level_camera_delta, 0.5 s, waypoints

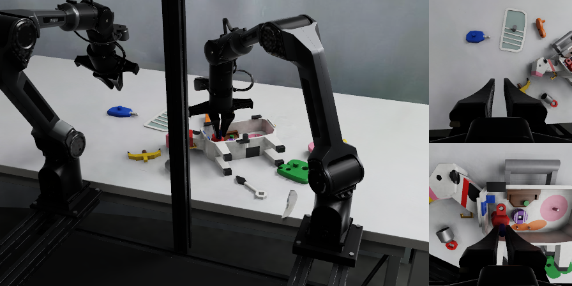R 10 669 1262, -2 100 9, 96 0 28, 10. L -250 557 1308, 16 88 44, 94 0 -34, 15. Camera 740, 0 49 87, 100 0 0

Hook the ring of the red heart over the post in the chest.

R497504499500499500490 L500500500500500500500
